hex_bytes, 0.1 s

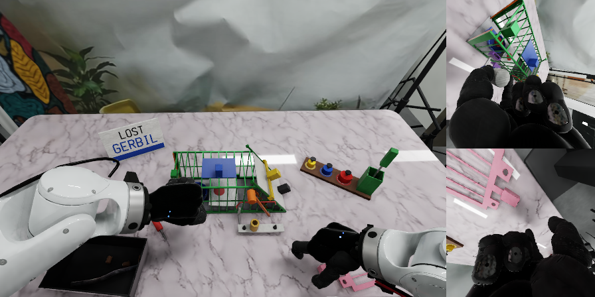R 202 548 156, -35 86 -37, 27 -28 -92, 46, tips -10 -120 200, -13 -181 197, 4 -124 127, 12 -119 122, 28 -129 114. L -81 460 265, -11 85 51, 98 0 20, 29, tips -27 135 186, -28 174 185, -11 135 117, 3 131 110, 8 131 91. Camera 615, 1 73 69, 100 -1 0

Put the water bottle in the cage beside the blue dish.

8517E480887292F7FE87B800800800800800800800800800800800800800800800800800800800800800D9C800800800800800800800800800800800800800800800
